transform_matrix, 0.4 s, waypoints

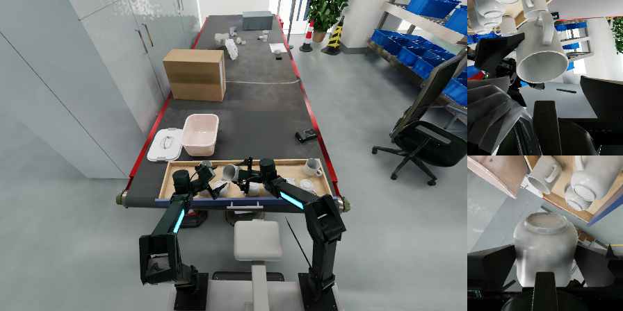R 439 72 212, 38 87 -32, -81 15 -56, 73. L 398 140 252, 59 -77 -24, 81 55 22, 88. Camera -66 53 959, 64 3 -77, 1 -100 -3
right matrix: 0.437 -0.815 0.381 0.439 -0.473 0.152 0.868 0.072 -0.765 -0.559 -0.319 0.212; gripper: 0.073
left matrix: 0.039 0.807 0.589 0.398 0.327 0.547 -0.771 0.140 -0.944 0.223 -0.242 0.252; gripper: 0.088

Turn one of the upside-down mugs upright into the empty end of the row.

right matrix: 0.465 -0.809 0.359 0.438 -0.444 0.138 0.885 0.074 -0.766 -0.571 -0.295 0.223; gripper: 0.032
left matrix: -0.010 0.818 0.575 0.393 0.324 0.546 -0.772 0.140 -0.946 0.179 -0.270 0.241
